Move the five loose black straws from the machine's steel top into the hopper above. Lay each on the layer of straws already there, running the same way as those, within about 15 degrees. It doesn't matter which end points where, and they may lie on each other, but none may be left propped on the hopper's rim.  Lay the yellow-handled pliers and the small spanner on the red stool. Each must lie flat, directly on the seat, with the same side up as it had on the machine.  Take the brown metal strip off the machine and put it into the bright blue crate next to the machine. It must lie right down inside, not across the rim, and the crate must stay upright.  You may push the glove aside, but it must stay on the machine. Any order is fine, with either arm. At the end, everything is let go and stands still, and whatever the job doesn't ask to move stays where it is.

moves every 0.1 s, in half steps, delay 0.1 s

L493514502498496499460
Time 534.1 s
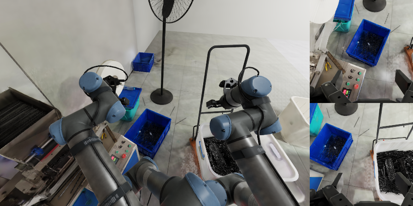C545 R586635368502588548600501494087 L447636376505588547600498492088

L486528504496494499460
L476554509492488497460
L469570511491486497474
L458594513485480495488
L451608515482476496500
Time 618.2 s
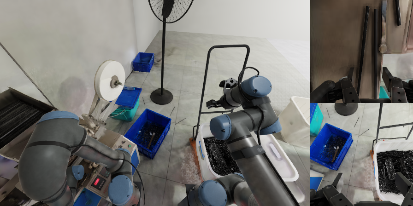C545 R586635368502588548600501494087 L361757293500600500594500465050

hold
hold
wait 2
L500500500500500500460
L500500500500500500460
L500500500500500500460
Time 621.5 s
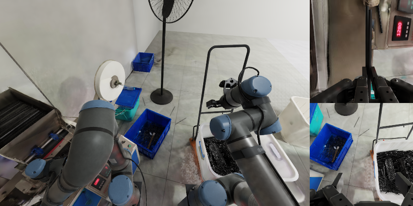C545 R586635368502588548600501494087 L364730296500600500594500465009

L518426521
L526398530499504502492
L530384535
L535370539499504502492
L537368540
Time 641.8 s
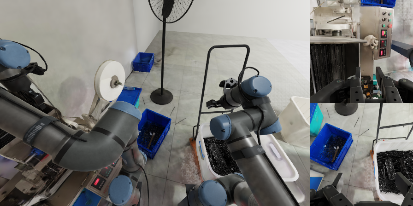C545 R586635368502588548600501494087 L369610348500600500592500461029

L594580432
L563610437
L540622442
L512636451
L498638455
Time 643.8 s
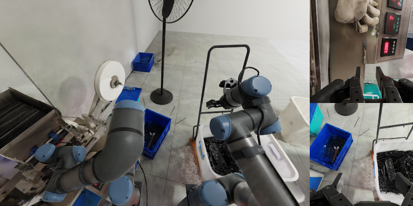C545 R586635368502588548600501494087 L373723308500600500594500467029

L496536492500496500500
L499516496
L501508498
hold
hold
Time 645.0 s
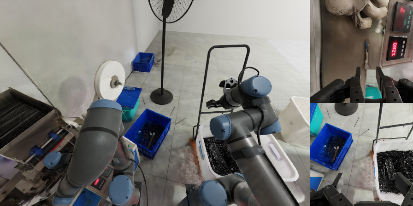C545 R586635368502588548600501494087 L373741307499600500595501468029

L502584501
L504570501
L502546501
L504534501
L502518501
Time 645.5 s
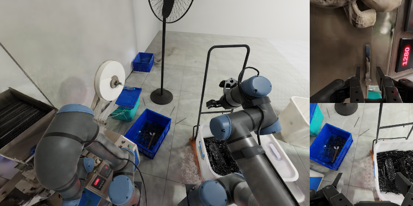C545 R586635368502588548600501494087 L373756307500600500594500467029

L502514501
L502506501
hold
hold
hold
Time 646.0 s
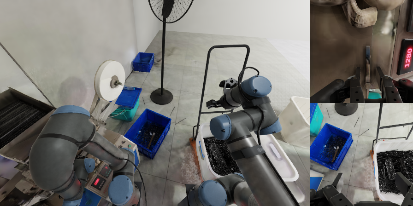C545 R586635368502588548600501494087 L373757307500600500594500467029

L500500500500500500472
L500500500500500500472
L500500500500500500473
L500500500500500500488
L500500500500500500493
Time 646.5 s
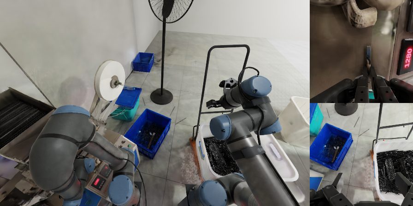C545 R586635368502588548600501494087 L373757307500600500594500467007

L500500500500500500493
L500500500500500500493
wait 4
L500486500
L500472500
L500446500
L497430501
L497418501
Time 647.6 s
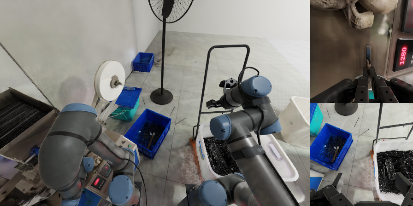C545 R586635368502588548600501494087 L373751307501600500594500467007

L497416501
L498428499
L498440499
L498460499
L498470499
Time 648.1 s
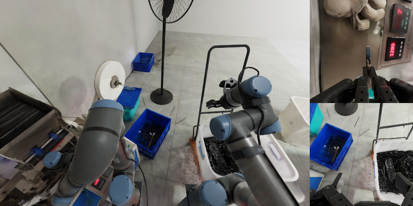C545 R586635368502588548600501494087 L373734307500600500594500467007

L498486499
L498492499
hold
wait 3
L501490485500498500493
L501480473500496500493
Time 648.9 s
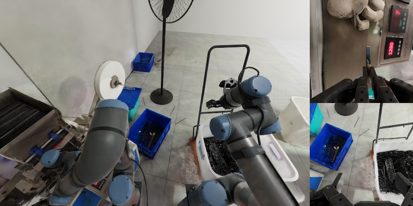C545 R586635368502588548600501494087 L373732307500600500594500467007

L501464448500490500493
L502456431500488500493
L507446403499484502493
L513444386499482502493
L522450370500480500493
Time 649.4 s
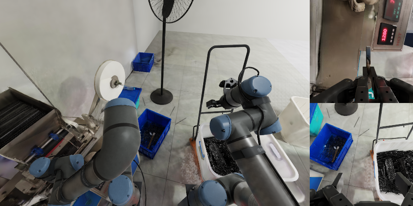C545 R586635368502588548600501494087 L374723292500600500597500475007

L530460365500482500493
L538472361500484500493
L543482363500486500493
L552498363501486498493
L557508365500488500493
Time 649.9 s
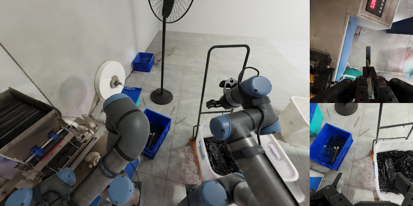C545 R586635368502588548600501494087 L382716261500600500599500489007

L561514366500490500493
L561516368500490500493
L564520372500490500493
L569524373500490500493
L580526379500492500493
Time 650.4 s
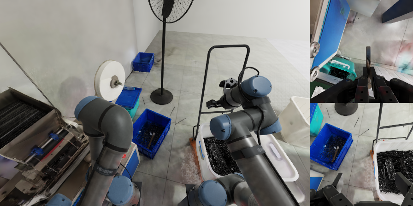C545 R586635368502588548600501494087 L397719227500600499600500498007

L588530388502492501493
L599532398500492500493
L607536407500490500493
L618542423500490500493
L623546435502492501493
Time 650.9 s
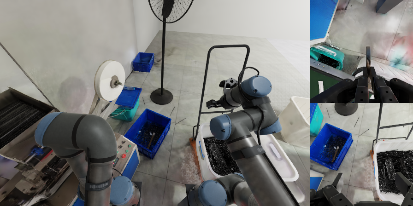C545 R586635368502588548600501494087 L420727203500600500600500505007

L628550452502492501493
L631550461500494500493
L635552473500492500493
L635552480500494500493
L636554484502494501493
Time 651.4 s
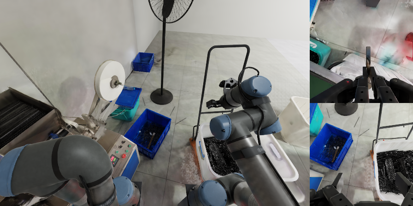C545 R586635368502588548600501494087 L451738194500600500599500511007

L635554486500494500493
L635554486500494500493
L637552482500494500493
L637552482502494501493
L638552483502494501493
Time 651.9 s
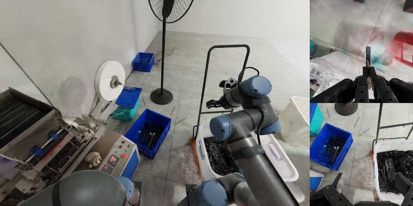C545 R586635368502588548600501494087 L482750190500600500599500516007

L638552485500494500493
L636552484500494500493
L634552483500494500493
L637554482500494500493
L635556486500494500493
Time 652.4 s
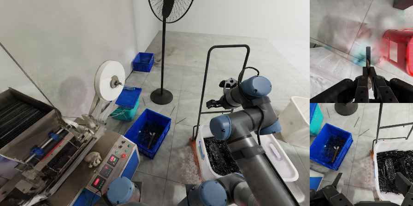C545 R586635368502588548600501494087 L514761186500600500598500520007

L634560490500494500493
L630564495500494500493
L632568497500494500493
L628574502500494500493
L624578507502494501493
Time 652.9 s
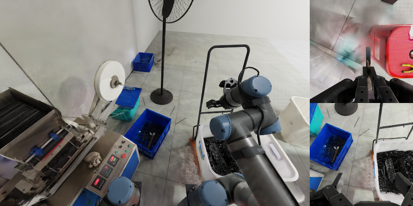C545 R586635368502588548600501494087 L545776184500600500597500525007

L618582514502494501493
L613582516499494502493
L597576518499494502493
L585570516
L565556513502496501493
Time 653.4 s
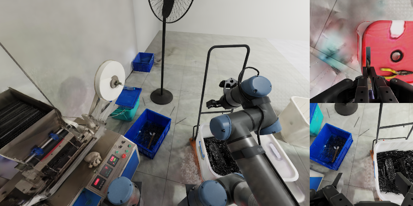C545 R586635368502588548600501494087 L570793187500600500596500530007

L554548514
L535534509
L525526508500498500493
L509514505
L503506503
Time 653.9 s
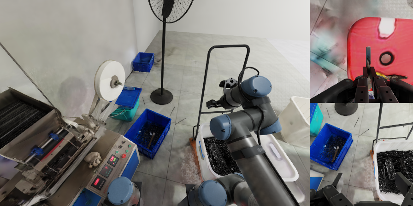C545 R586635368502588548600501494087 L578800189500600500595500531007

hold
hold
L499516502
L499530502
L501556504
L501570504
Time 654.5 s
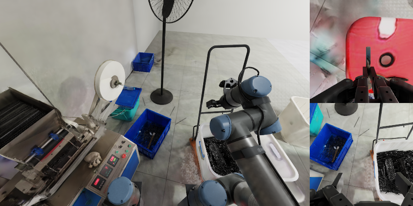C545 R586635368502588548600501494087 L578803189500600500595500531007

L501584504
L501586504
L499578504
L499566504
L499544502
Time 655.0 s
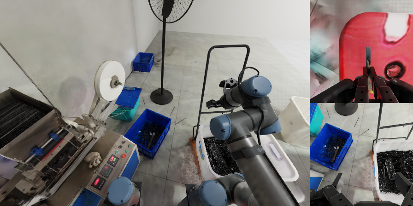C545 R586635368502588548600501494087 L579822190500600500595500531007

L499534502
L499520502
L499516502
L500508500
L498504499
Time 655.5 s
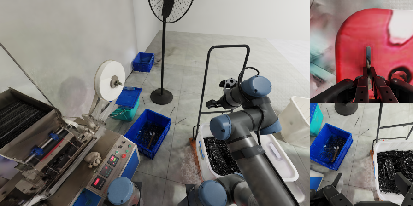C545 R586635368502588548600501494087 L579827190500600500595500531007

L497502501
hold
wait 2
L497502501500500500522
L500502500500500500522
L500500500500500500522
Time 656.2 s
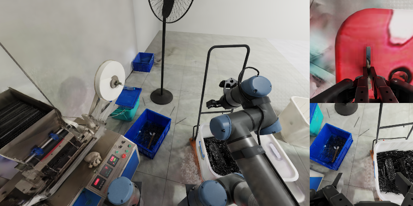C545 R586635368502588548600501494087 L579827190500600500595500531017

L500500500499500502512
L497498501
L500498500
L503482499
L503468499
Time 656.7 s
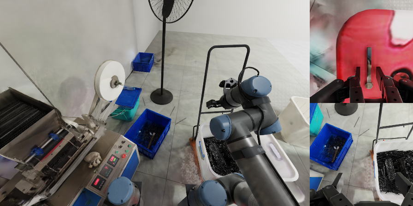C545 R586635368502588548600501494087 L578827190499600500595501531029

L503442499
L503430499
L503408499
L503400499
L503400499
